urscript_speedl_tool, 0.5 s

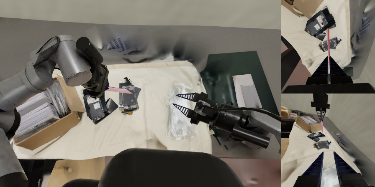R 144 659 204, -84 32 43, 35 -27 90, 36. L -138 653 260, 10 99 14, 21 -16 97, 7. Camera 871, 0 94 33, 100 0 0

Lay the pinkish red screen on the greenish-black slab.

speedl(in_tool([0.031, -0.015, 0.113, 0.07, 0.12, 0.11]), a=5) # right
rq_move(167) # right
speedl(in_tool([-0.129, 0.039, 0.010, -0.05, -0.08, 0.22]), a=5) # left
rq_move(255) # left
